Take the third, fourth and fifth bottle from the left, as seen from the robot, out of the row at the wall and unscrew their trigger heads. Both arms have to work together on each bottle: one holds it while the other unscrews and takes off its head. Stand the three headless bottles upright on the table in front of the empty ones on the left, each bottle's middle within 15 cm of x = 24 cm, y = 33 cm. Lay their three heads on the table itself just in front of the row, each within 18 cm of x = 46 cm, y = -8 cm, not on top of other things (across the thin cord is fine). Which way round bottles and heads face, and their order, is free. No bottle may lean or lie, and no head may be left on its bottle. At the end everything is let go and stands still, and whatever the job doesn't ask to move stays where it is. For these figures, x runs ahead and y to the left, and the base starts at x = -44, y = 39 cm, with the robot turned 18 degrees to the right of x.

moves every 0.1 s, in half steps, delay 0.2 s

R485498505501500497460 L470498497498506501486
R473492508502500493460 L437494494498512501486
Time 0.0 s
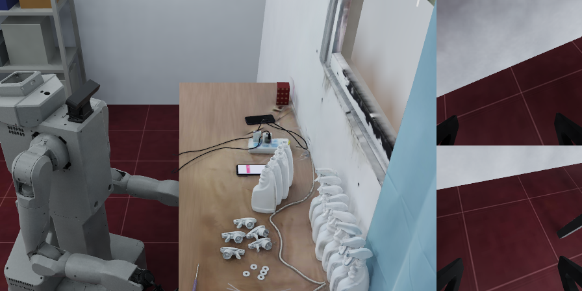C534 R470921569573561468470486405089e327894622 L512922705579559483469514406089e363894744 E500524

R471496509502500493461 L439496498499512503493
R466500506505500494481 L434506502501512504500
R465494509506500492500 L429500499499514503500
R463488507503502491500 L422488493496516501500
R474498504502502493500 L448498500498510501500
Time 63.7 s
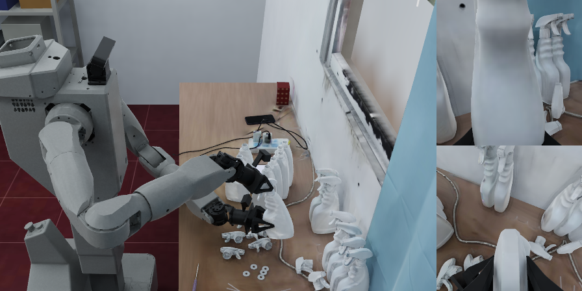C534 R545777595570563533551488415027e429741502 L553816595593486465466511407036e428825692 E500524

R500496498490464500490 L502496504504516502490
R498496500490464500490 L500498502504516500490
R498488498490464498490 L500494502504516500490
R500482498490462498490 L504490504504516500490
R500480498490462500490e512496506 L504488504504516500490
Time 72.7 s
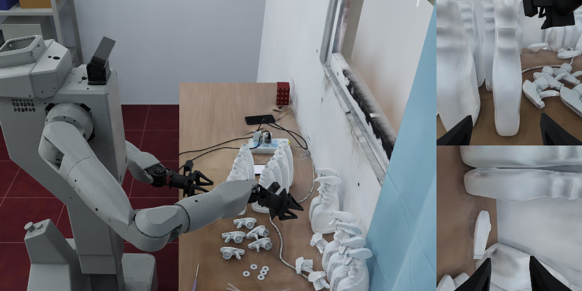C534 R575816605584553508553415505036e451769528 L493826652597510480480500402063e365832740 E500524

R490470492
R492478492
R492482494
R494482496
R494482496
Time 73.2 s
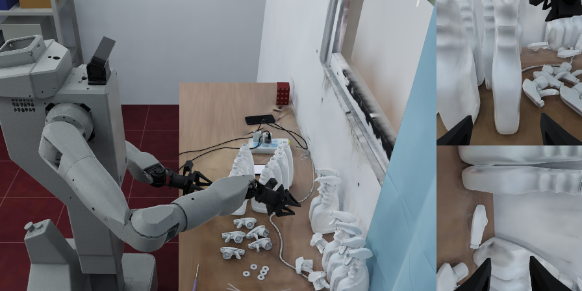C534 R572810605584553509553415505036e449766525 L493826652597510480480500402063e364832740 E500524

R494482494
R494484494
R498490496e494504498
R500494498e496506500
hold
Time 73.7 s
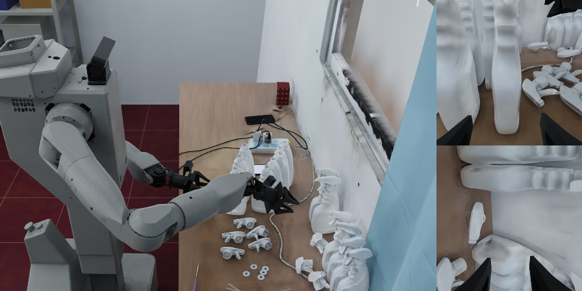C534 R571806604584553509553415505036e449765523 L493826652597510480480500402063e364832740 E500524

R496510500
R496508500
R498504500
hold
hold
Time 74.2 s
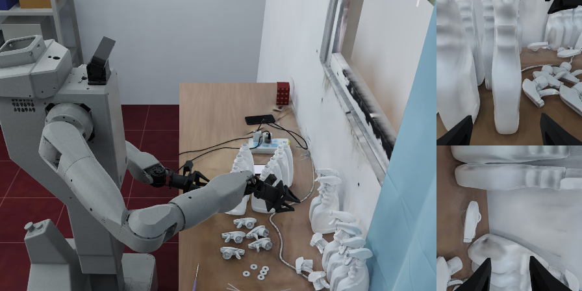C534 R571806604585552509552415505036e448765523 L493826652597510480480500402063e364832740 E500524

hold
hold
hold
hold
hold
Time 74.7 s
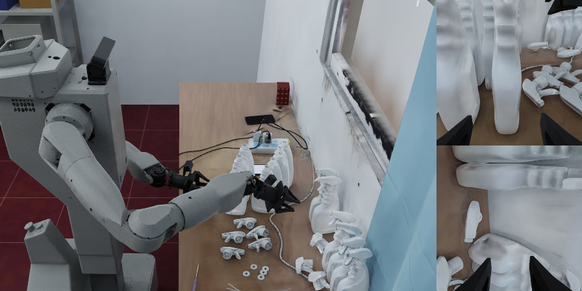C534 R571806604585552508552415505036e448765523 L493826652597510480480500402063e364832740 E500524

hold
hold
hold
hold
hold
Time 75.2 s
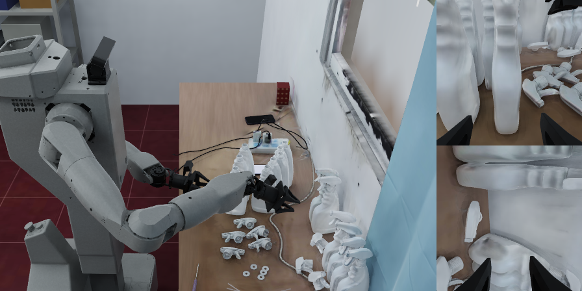C534 R571806604585553508552415505036e448766523 L493826652597510480480500402063e364832740 E500524

hold
hold
hold
hold
hold
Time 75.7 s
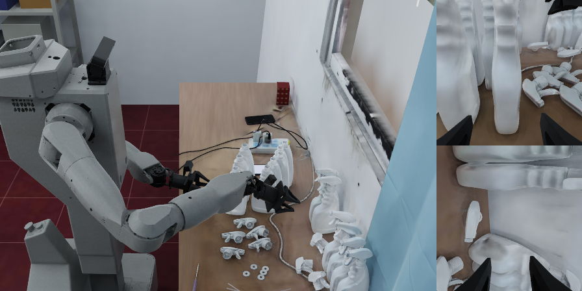C534 R571806604585553508552415505036e448766523 L493826652597510480480500402063e364832740 E500524

done
